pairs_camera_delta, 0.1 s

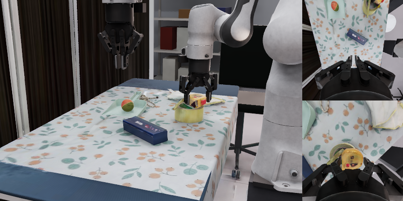R 167 0 1208, 0 96 28, 93 -10 36, 76. L -84 -108 931, 1 96 28, 93 10 -35, 12. Camera 406, 0 -96 -28

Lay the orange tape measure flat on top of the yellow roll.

R: position x=+0 y=-17 z=-7 grip=+9 | L: position x=+0 y=+0 z=+0
